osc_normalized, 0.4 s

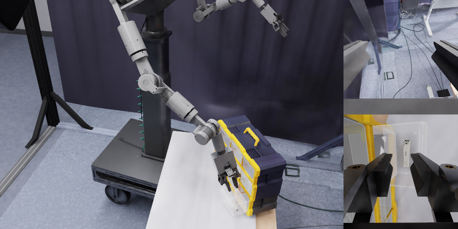R 646 -517 163, 31 6 -95, -73 -62 -28, 23. L 698 468 535, 75 -1 -66, 1 -100 2, 74. Base. Camera 835 -1735 1381, -31 77 -56, 93 37 0

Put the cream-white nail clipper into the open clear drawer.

done
